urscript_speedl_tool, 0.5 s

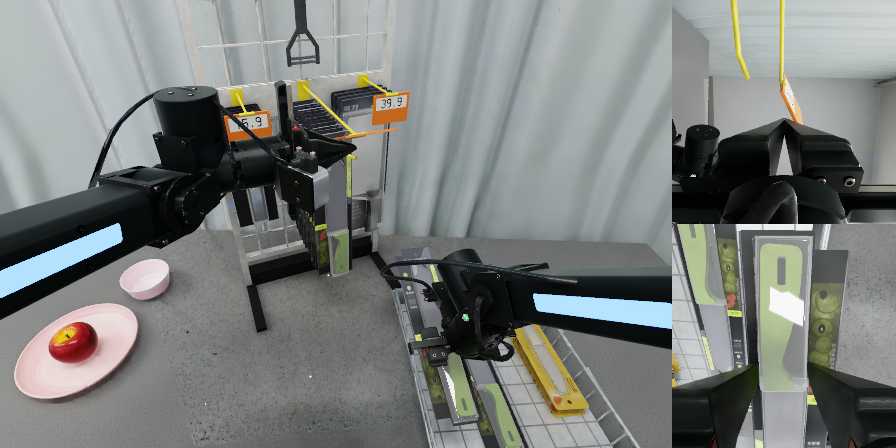R 188 548 342, -3 96 28, -99 0 -13, 42. L 12 193 417, 93 2 36, 1 -100 2, 0. Camera 709, -1 60 80, 100 1 0

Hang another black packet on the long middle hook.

speedl(in_tool([-0.105, 0.125, -0.121, -0.38, -1.41, -0.03]), a=5) # right
rq_move(255) # right
speedl(in_tool([0.000, 0.000, 0.000, 0.00, 0.00, 0.00]), a=5) # left
rq_move(255) # left
